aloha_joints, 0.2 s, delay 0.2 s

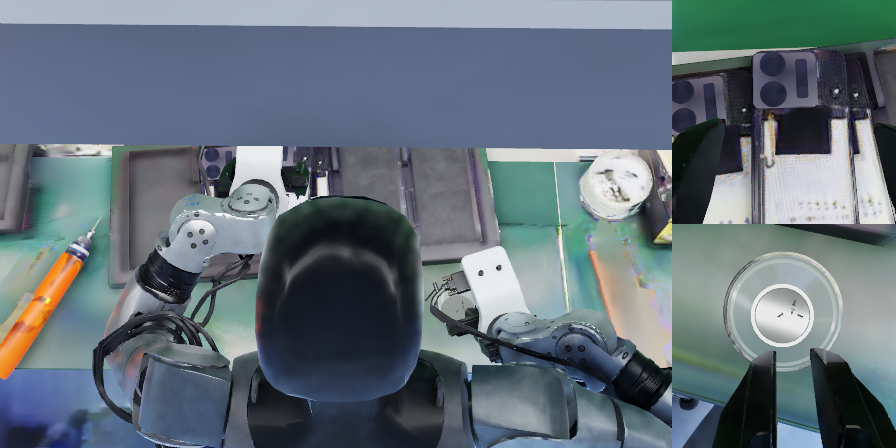R joints 2 -65 9 -55 100 52 -51, 147 -150 84, 43 15 -89, 32 -95 -1, 14. L joints -37 32 -14 -26 -96 60 78, 311 105 118, 70 -4 -71, -5 -100 1, 66. Camera -97 8 1044, 34 1 -94, 4 -100 0
[-0.638, 0.564, -0.240, -0.448, -1.673, 1.039, 1.360, 0.81, 0.032, -1.134, 0.156, -0.958, 1.748, 0.905, -0.895, 0.17]

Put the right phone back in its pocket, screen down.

[-0.638, 0.564, -0.240, -0.448, -1.673, 1.039, 1.360, 0.80, 0.133, -1.098, -0.086, -1.037, 1.900, 1.006, -0.944, 0.85]
